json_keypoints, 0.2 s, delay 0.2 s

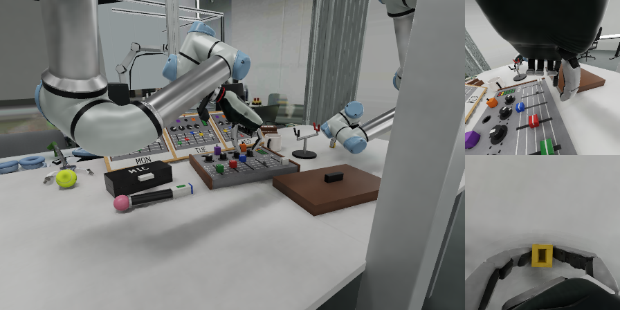R 447 -694 14, 35 13 -93, 36 -93 0, 23, tips 26 109 203, 29 145 204, 11 102 144, -14 105 142, -31 108 141. L 325 27 140, 0 0 -100, -20 -98 0, 45, tips -31 93 213, -33 151 214, -14 98 148, 10 103 143, 26 109 141. Camera -361 557 398, 78 -54 -31, -57 -82 0
{"right": {"points": [405.2, -709.1, 125.3, 439.7, -673.6, 13.9, 454.9, -713.5, 14.1], "thumb": [25.5, 108.9, 203.3], "index": [29.2, 145.1, 204.4], "middle": [10.9, 102.4, 144.3], "ring": [-14.0, 104.6, 142.2], "little": [-31.4, 107.8, 141.3]}, "left": {"points": [324.7, 27.3, 260.3, 318.3, -5.0, 140.4, 331.4, 58.7, 140.2], "thumb": [-30.7, 93.0, 213.4], "index": [-33.4, 150.6, 214.4], "middle": [-14.4, 97.7, 148.0], "ring": [9.8, 103.3, 143.4], "little": [26.5, 108.5, 140.6]}}

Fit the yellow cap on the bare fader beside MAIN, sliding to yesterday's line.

{"right": {"points": [406.0, -709.2, 140.9, 443.5, -683.8, 29.4, 450.7, -702.5, 29.3], "thumb": [25.9, 108.0, 203.8], "middle": [10.9, 102.3, 144.2]}, "left": {"points": [324.8, 27.3, 260.2, 317.6, -8.1, 140.3, 332.1, 61.9, 140.1], "thumb": [-30.5, 93.7, 213.1], "index": [-33.3, 150.3, 214.3]}}
